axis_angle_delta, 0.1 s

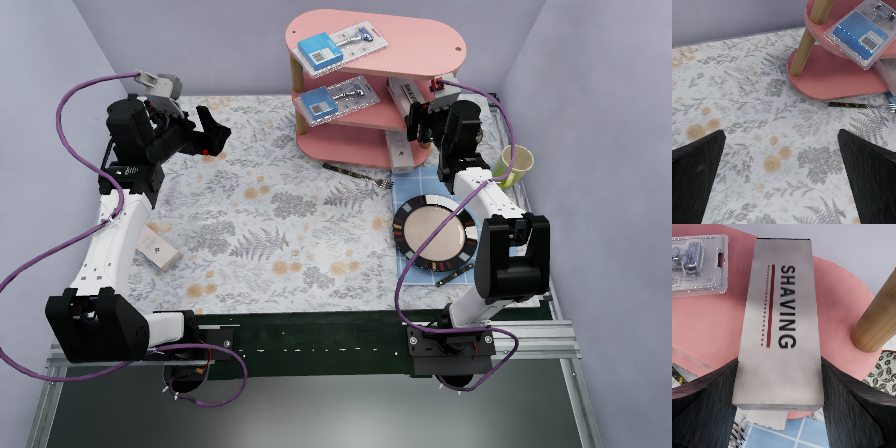R 492 -239 220, 94 28 -20, 30 -96 3, 55. L 397 235 290, 87 -42 -26, -37 -90 21, 91. Camera -186 -13 970, 46 -3 -89, -2 -100 2

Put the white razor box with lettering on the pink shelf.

right position: -0.2 0.0 -0.4; rotation: 0.72 -0.01 -0.70 1.2; gripper: 5.0
left position: 0.0 0.0 0.0; rotation: -0.29 -0.25 0.92 0.1
